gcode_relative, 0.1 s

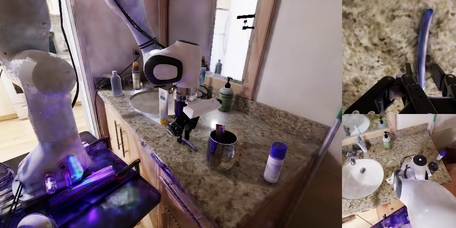R 344 -238 12, 0 0 -100, -98 18 0, 35. Camera -87 -572 387, 66 61 -44, 68 -73 1

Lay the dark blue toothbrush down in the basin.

G91 G1 X0.0 Y0.0 Z0.0 A0.0 B0.0 C0.0 S0.0
